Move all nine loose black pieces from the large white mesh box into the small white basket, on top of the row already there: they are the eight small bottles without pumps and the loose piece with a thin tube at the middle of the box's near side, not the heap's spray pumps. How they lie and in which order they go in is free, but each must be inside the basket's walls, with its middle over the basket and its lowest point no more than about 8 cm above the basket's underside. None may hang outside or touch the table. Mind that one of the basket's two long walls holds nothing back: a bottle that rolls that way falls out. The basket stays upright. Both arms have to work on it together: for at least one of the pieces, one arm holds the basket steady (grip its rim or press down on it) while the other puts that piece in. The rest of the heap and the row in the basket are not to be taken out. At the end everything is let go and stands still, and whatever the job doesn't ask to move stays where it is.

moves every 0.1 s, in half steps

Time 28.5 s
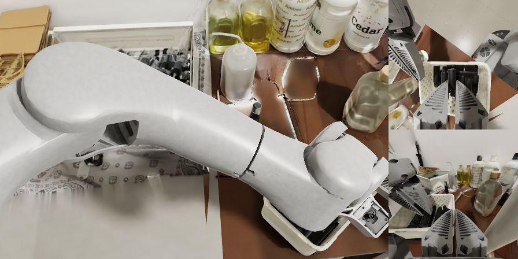C564 R581698329440552560573506568005e600638200 L560705315518597518430526433020e474582304

R499506496 L517534502
R499504496 L523520511
R499504496 L518508508500500498514
R499504496 L508502500500500498514
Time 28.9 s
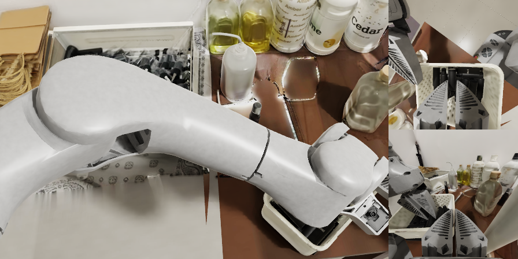C564 R581698329440552560573506568005e600638200 L563709317518597518430525433027e476585303

R499506496 L503500497500502500511
R499506496 L503498497e496512501
R499504496 L504498499e494512501
R499504496 L503502495
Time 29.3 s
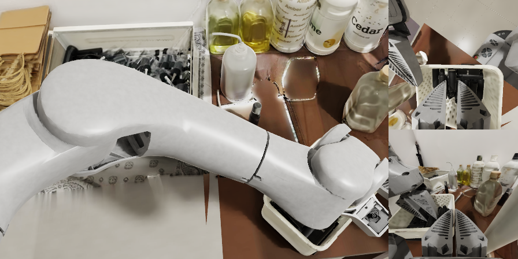C564 R581698329440552560573506568005e600638200 L564709316518597518430526434032e476587303

R499504496
R499506496
R499506496
R499504496
R499504496
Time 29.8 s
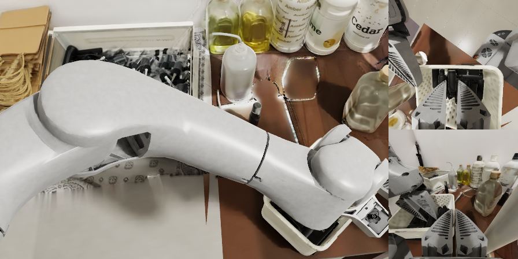C564 R581698329440552560573506568005e600638200 L564709316518597518430525434032e476587303

R499504496
R499506496
R499506496 L495478497
R499504496 L490456494
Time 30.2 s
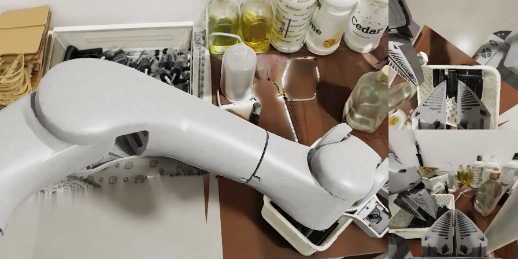C564 R581698329440552560573506568005e600638200 L564706316519597517430526434032e474585304

R499504496 L473422498
R499504496 L456402504
R499506496 L419414533e414442526
R499506496 L387438553501500504500e391448525
